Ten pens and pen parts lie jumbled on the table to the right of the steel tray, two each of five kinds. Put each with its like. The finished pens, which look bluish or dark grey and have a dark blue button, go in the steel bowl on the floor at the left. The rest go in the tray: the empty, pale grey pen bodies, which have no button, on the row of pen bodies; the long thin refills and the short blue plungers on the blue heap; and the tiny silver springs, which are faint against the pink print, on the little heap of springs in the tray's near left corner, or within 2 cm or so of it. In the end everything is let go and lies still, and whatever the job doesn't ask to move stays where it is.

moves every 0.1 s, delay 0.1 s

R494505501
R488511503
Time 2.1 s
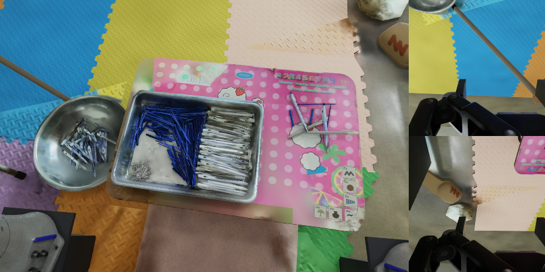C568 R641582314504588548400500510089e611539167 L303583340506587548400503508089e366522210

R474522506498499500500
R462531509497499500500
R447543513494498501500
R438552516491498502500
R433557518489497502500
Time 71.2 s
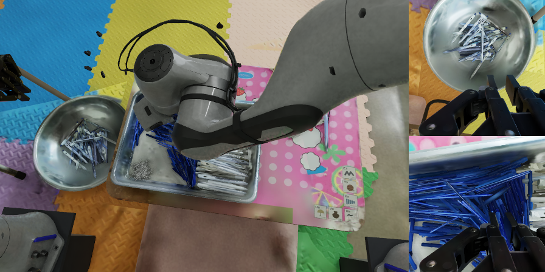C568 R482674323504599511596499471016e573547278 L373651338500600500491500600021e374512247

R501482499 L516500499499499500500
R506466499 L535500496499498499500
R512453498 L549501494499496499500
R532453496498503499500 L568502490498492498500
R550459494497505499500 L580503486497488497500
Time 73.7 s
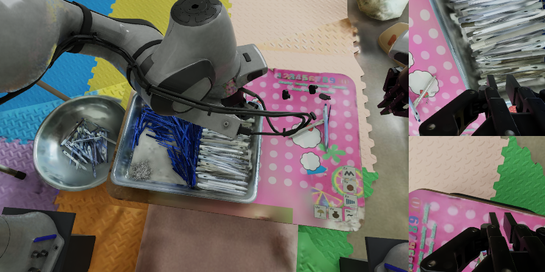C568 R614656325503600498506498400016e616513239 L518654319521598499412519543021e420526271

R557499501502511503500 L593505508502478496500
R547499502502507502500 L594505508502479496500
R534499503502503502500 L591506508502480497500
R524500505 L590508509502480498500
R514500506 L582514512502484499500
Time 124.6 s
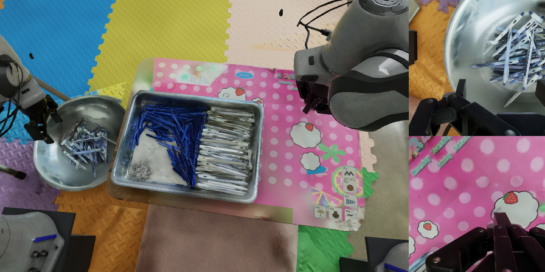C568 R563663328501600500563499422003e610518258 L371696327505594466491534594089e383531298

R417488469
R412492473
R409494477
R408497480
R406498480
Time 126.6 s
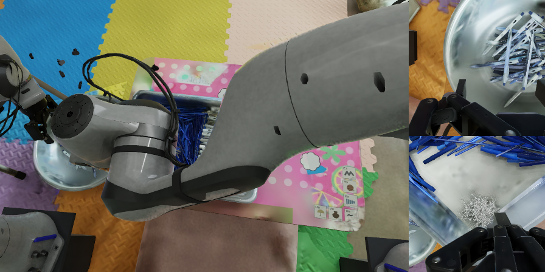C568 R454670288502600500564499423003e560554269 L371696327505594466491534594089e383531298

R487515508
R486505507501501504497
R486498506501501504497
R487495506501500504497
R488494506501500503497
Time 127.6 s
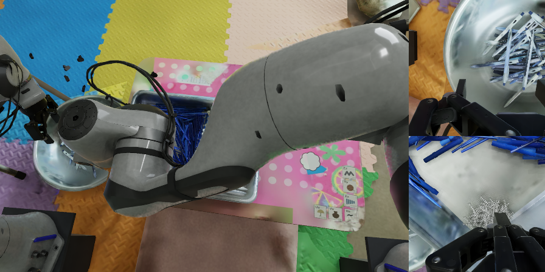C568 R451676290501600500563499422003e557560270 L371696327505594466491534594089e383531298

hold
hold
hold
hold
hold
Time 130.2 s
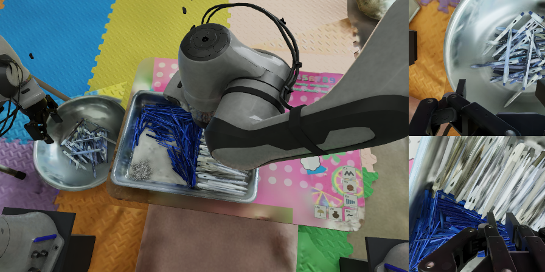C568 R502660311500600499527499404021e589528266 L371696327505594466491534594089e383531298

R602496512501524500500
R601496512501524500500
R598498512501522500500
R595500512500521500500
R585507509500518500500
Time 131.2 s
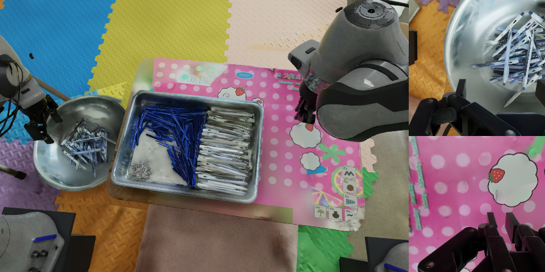C568 R561667327500600501481501402021e606519259 L371696327505594466491534594089e383531298

R505533493
R502527494
R500517495
R499510496
R499505497
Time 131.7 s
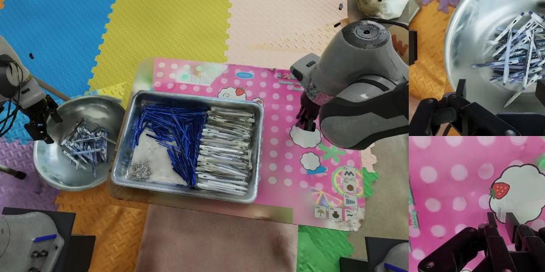C568 R564677326499600500481500402021e605523266 L371696327505594466491534594089e383531298

R499502497
R500502497
R500502496
R500502496
R500502497
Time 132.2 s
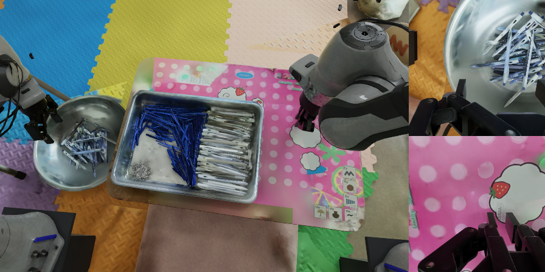C568 R563677326500600500480500402021e605523267 L371696327505594466491534594089e383531298

R501502497
R501501498
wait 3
R501502499
R501505499
R501505499
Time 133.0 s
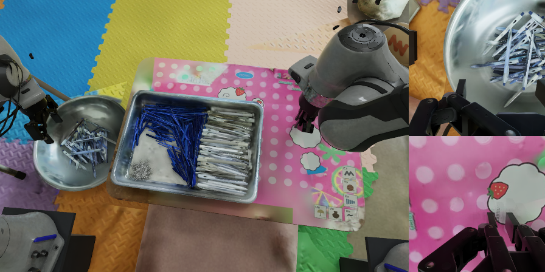C568 R563678325500600500480500402021e605524268 L371696327505594466491534594089e383531298

R501507500
R500508500
R500508501
R499507501
R499505501
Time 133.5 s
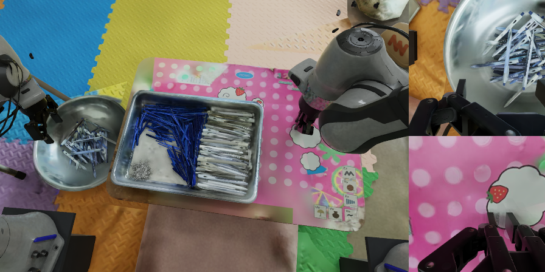C568 R564680325500600499480499402021e605524269 L371696327505594466491534594089e383531298

R499503502
R499501502
R499500503
R498500503
R499500502
R499501502
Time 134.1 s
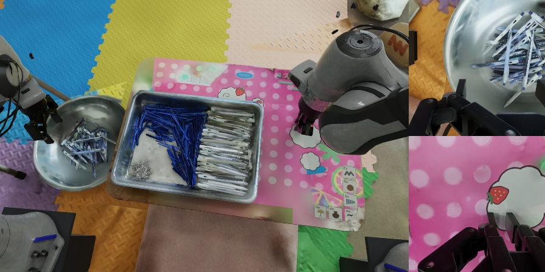C568 R564681325500600499480499402021e604525270 L371696327505594466491534594089e383531298

hold
hold
R499500501500500500479
R499500501500500500479
R500500500500500500483
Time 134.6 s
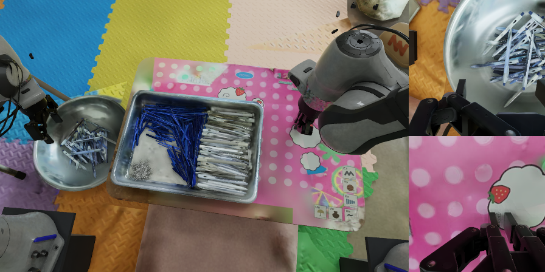C568 R563681325500600500480500402012e604525270 L371696327505594466491534594089e383531298

R500500500500500500493
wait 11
R500492499
R500483499
R498464499
R497445497
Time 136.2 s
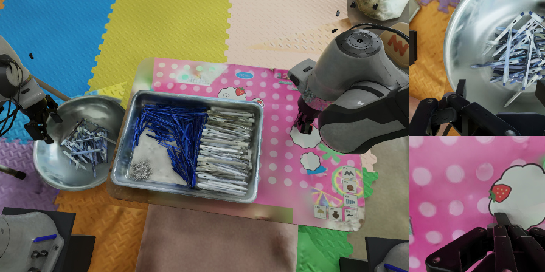C568 R563680326500600500479500402003e604524268 L371696327505594466491534594089e383531298

R486435491
R476432486
R455448477
R439464471
R424481466
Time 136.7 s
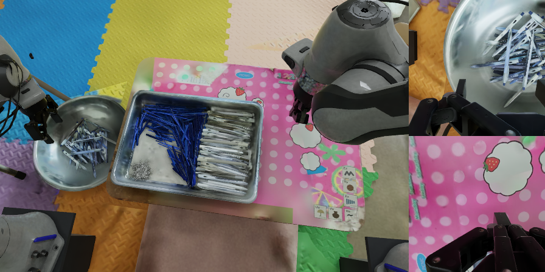C568 R553662325499600502479502402003e605518256 L371696327505594466491534594089e383531298

R416492465497500500497
R413498467497501499497
R412501471497501499497
R412503474496501499497
R411504475496501498497
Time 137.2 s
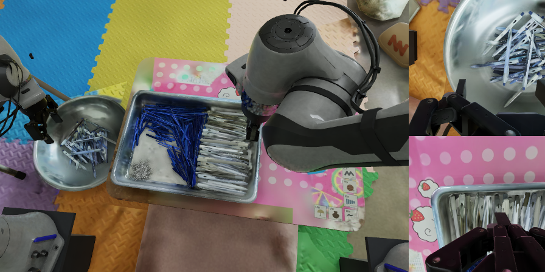C568 R522658313498600503480503402003e597520256 L371696327505594466491534594089e383531298

R410504476497500498497
R409504476497500498497
R408504476497500498497
R409504477497501498497
R410503479498501498497
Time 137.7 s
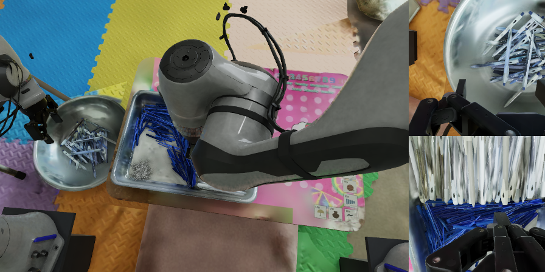C568 R488658302498600502480501402003e583529263 L371696327505594466491534594089e383531298

R412504480498501498497
R420509483498500497497
R426514485498500497497
R443527491498500497497
R457537495
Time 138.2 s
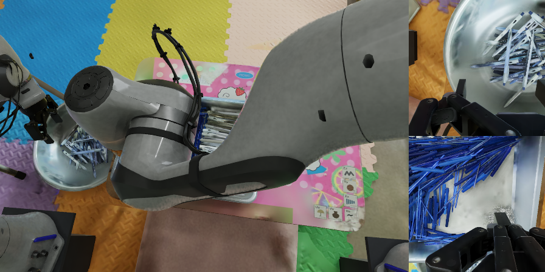C568 R459660293498600501480501402003e566544266 L371696327505594466491534594089e383531298

R475541499
R486539502
R493528503
R495518502
R495507501
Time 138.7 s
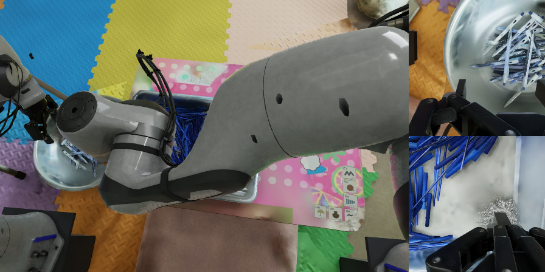C568 R451674292500600500480500402003e557557267 L371696327505594466491534594089e383531298

R495500500
R496497500
R496496499
R497497499
R498498499
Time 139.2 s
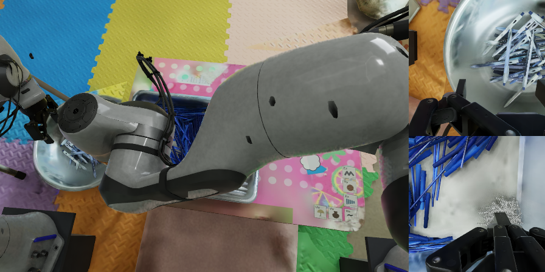C568 R450676292500600500480500402003e556559268 L371696327505594466491534594089e383531298

hold
hold
hold
hold
hold
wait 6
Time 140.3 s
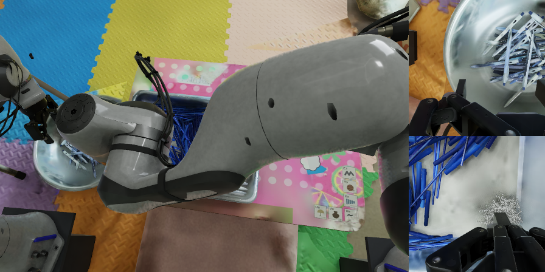C568 R450676292500600500480500402003e555560267 L371696327505594466491534594089e383531298

hold
hold
R500499499500500500514
R500499499500500500512
R500499499500500500510
hold
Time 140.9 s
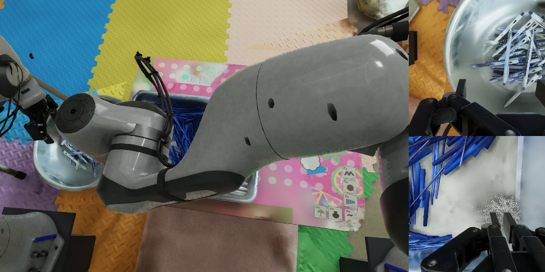C568 R450675292500600500480500402015e555559267 L371696327505594466491534594089e383531298

R501490500
R501481501
R505462501
R509445501
R526435505
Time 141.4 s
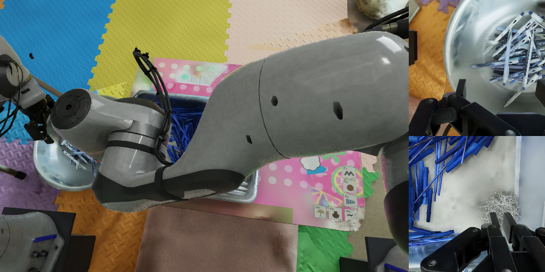C568 R449671293500600500478500402015e557557267 L371696327505594466491534594089e383531298

R543433508
R570449514
R591466518
R605483519500498499540
R610493518501498501540
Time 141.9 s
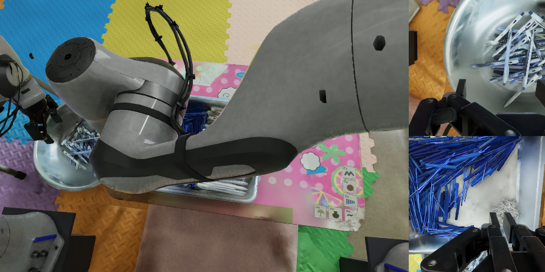C568 R463652299501600499478499402017e568542265 L371696327505594466491534594089e383531298

R610497516501498501540
R610497514502499501540
R608495514502499502540
R606494514503498502540
R605494514503498502533
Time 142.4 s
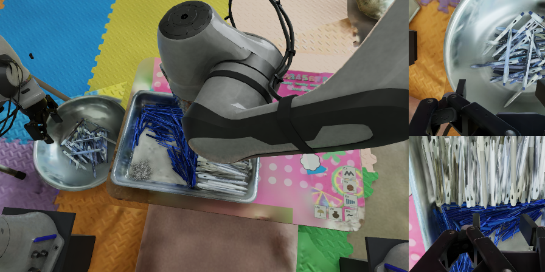C568 R499651310502600497478497403061e587526262 L371696327505594466491534594089e383531298

R604494515503498502523
R602495515504498502514
R602495517504498501505
R600495518504498501500
R598495518504498501500
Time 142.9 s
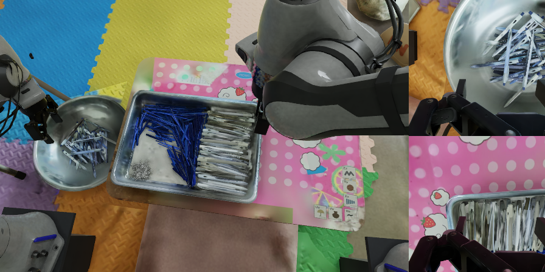C568 R534650319501600496478496403088e601517252 L371696327505594466491534594089e383531298

R590496516505498501500
R582497514505498501500
R568498510504498501500
R556498507504498501500
R541499505504498501500
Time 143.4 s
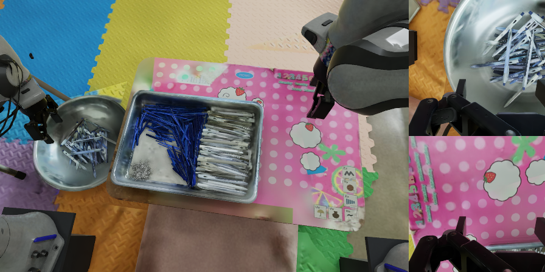C568 R565649327500600497478497402088e608514244 L371696327505594466491534594089e383531298

R530499503504499501500
R519500500504499500500
R512500498503498500500
R508500497503498500500
R507500497503498500500
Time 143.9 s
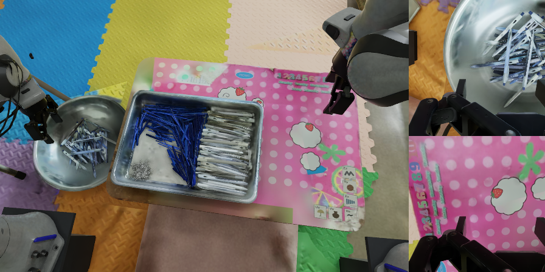C568 R572648329500600497478497402088e610514243 L371696327505594466491534594089e383531298

R507500497503499500500
R507500497503499500500
R506500497503499500500
R504500497
R502500498
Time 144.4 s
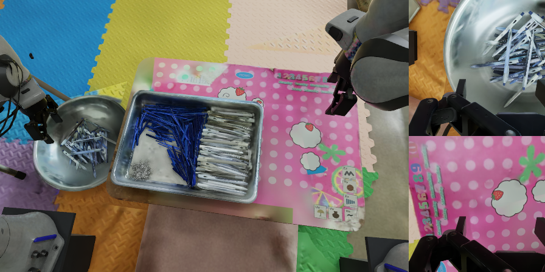C568 R574649329500600499479499402088e611513241 L371696327505594466491534594089e383531298

hold
hold
R498501501
R498501502
R499501502
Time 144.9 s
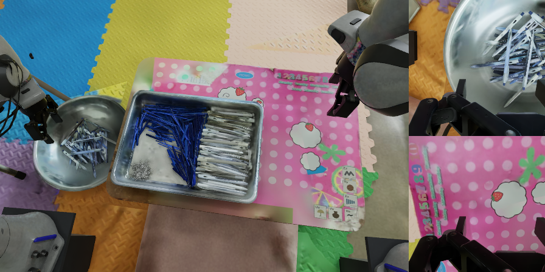C568 R574648328500600500479500402088e611513240 L371696327505594466491534594089e383531298

R499501502
R499501502
R499501502
R499501502
R499501502
R499501502
R499501502
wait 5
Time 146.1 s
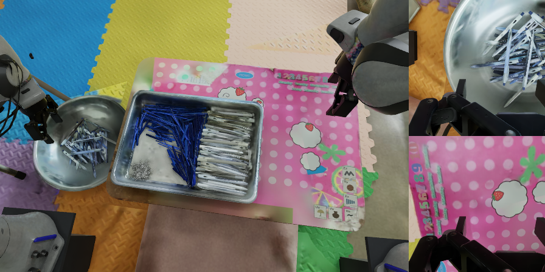C568 R574649329500600500479500402088e611513241 L371696327505594466491534594089e383531298

hold
hold
hold
hold
hold
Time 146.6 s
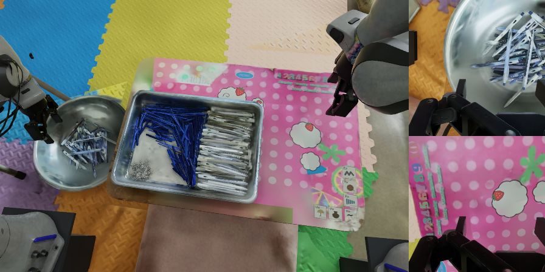C568 R574649329500600500479500402088e611513241 L371696327505594466491534594089e383531298

hold
hold
hold
hold
hold
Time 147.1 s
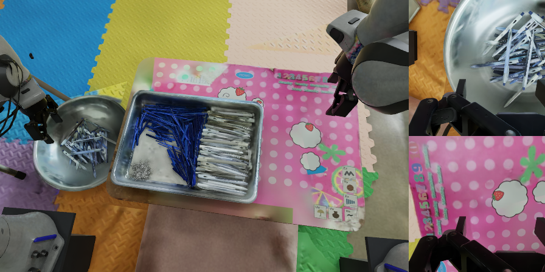C568 R574649329500600500479500402088e611513241 L371696327505594466491534594089e383531298

hold
hold
hold
hold
hold
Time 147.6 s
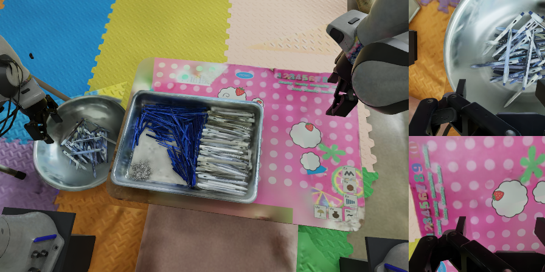C568 R574649329500600500479500402088e611513241 L371696327505594466491534594089e383531298

done
